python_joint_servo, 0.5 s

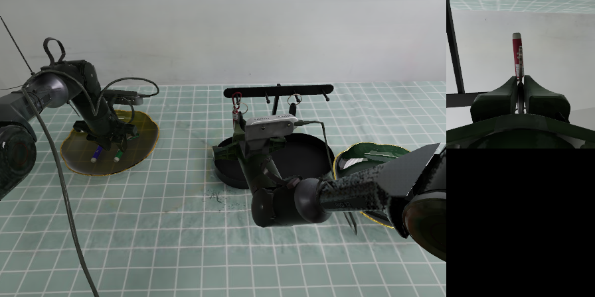R joints 45 121 -61 39 -58 -20, 456 -10 139, 98 21 -6, -21 98 1, 7. L joints 0 131 -109 -3 64 9, 497 297 41, 15 -2 -99, 13 99 0, 35. Camera 8 23 527, 70 1 -71, 0 -100 -1
right.servo_j([0.787, 2.120, -1.066, 0.680, -1.013, -0.344])
right.gripper.move(0.007)
left.servo_j([-0.005, 2.294, -1.909, -0.053, 1.117, 0.162])
left.gripper.move(0.035)

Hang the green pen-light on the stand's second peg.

right.servo_j([0.765, 2.151, -1.127, 0.666, -0.979, -0.348])
right.gripper.move(0.001)
left.servo_j([-0.007, 2.314, -1.863, -0.055, 1.055, 0.165])
left.gripper.move(0.034)
